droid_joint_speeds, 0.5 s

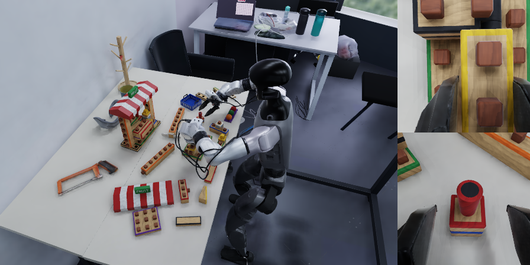R joints -37 -71 45 15 60 -1 37, 333 -183 58, 56 66 -50, 76 -65 0, 49. L joints -79 45 -66 10 -28 37 -59, 302 25 53, -3 -49 -87, -100 6 0, 31. Camera 13 864 972, 23 -68 -70, -95 -31 0

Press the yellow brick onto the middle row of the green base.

[0.00, 0.00, 0.00, 0.00, 0.00, 0.00, 0.00, 0.40, 0.01, -0.02, -0.01, 0.05, 0.01, -0.03, 0.00, 0.76]
